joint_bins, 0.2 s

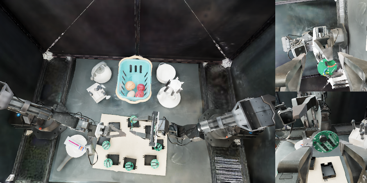R joints 15 3 50 24 -58 -12, -41 -2 222, 9 99 5, 100 -9 -2, 43. L joints -12 -9 55 -1 -40 97, -82 35 237, -20 -98 -8, 9 6 -99, 57. Camera -149 -20 959, 34 1 -94, 4 -100 1

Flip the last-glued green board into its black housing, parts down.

129 131 128 129 121 129 128 132 132 136 125 109 124 232
